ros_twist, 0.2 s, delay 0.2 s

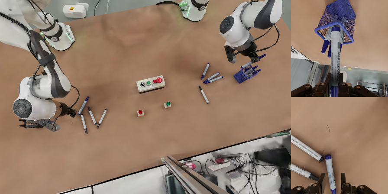R 561 -477 91, -17 4 -99, -66 -74 8, 30. L 556 631 205, 31 74 -60, -95 25 -18, 15. Camera 827 -93 951, -26 7 -96, 24 97 0

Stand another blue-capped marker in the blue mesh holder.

right_twist: {linear: {x: 0.002, y: 0.013, z: -0.012}, angular: {x: 0.11, y: -0.04, z: 0.11}}
right_gripper: {position: 0.030}
left_twist: {linear: {x: -0.004, y: 0.023, z: 0.010}, angular: {x: 0.11, y: 0.07, z: -0.07}}
left_gripper: {position: 0.000}
